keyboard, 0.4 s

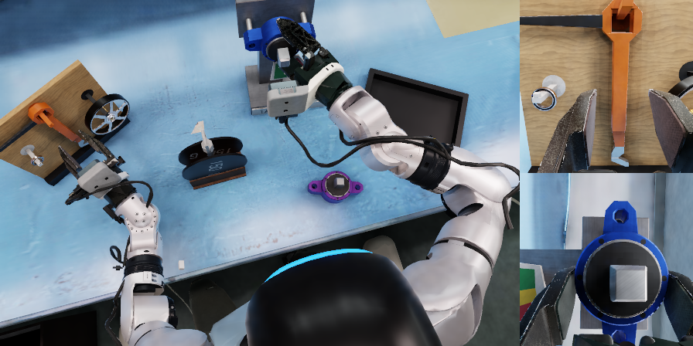R 33 470 345, -62 9 78, -2 -99 11, 60. L -325 594 226, -67 -26 70, 72 -2 69, 38. Camera 720, 0 96 28, 100 0 0

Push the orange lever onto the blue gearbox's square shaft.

R> a2 f1 w14 x41
